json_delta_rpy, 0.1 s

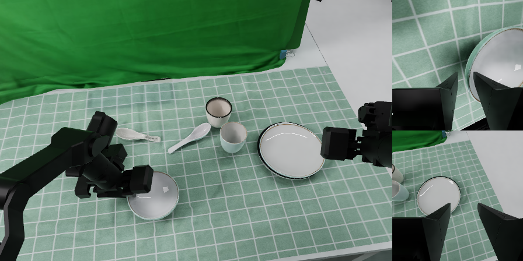R 285 -370 202, 60 -15 -78, -23 -97 0, 42. L 303 143 38, -6 -30 -95, -17 -94 31, 23. Camera -20 13 758, 56 -7 -82, -12 -99 0

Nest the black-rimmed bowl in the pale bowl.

{"left": {"position": {"x": 0.8, "y": 2.3, "z": 6.7}, "rotation": {"roll": 0.0, "pitch": -0.1, "yaw": 0.0}, "grip": 0.28}}
